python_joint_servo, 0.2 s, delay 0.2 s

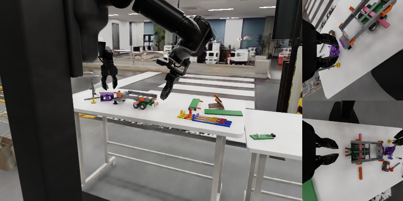R joints -39 -51 56 -94 -6 32 58, 447 -219 85, 5 41 -91, 99 -13 0, 20. L joints -68 39 -105 -115 -46 46 -79, 427 144 117, 32 19 -93, -72 69 -10, 42. Camera -728 -628 412, 89 37 -27, 39 -92 0
right.servo_j([-0.678, -0.899, 0.981, -1.643, -0.098, 0.555, 1.015])
right.gripper.move(0.020)
left.servo_j([-1.180, 0.682, -1.836, -1.999, -0.798, 0.798, -1.371])
left.gripper.move(0.042)

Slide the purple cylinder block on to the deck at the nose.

left.servo_j([-1.178, 0.494, -2.154, -1.764, -1.197, 0.917, -1.495])
left.gripper.move(0.043)
